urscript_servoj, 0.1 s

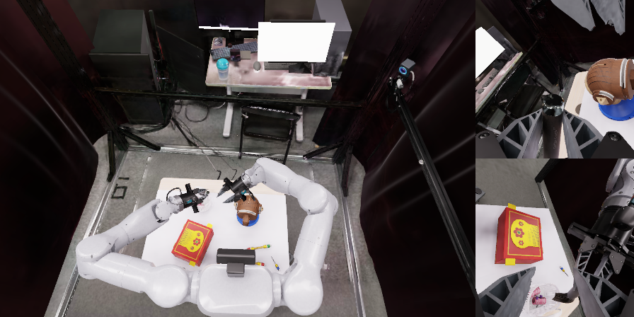R joints 15 -72 -42 -74 37 -52 28, 399 87 384, -31 76 -58, 37 65 66, 39. L joints -8 -13 41 -108 -38 -15 -7, 451 167 343, 59 -70 -41, -77 -34 -53, 19. Camera -105 -16 1518, 54 3 -84, 4 -100 -1
servoj([0.2633, -1.2488, -0.7374, -1.2964, 0.6458, -0.9153, 0.4969]) # right
rq_move(127) # right
servoj([-0.1327, -0.2265, 0.7077, -1.8879, -0.6580, -0.2677, -0.1154]) # left
rq_move(195) # left

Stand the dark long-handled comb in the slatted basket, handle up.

rq_move(126) # right
servoj([-0.0657, -0.2702, 0.5964, -1.8238, -0.8232, -0.1703, -0.1918]) # left
rq_move(255) # left
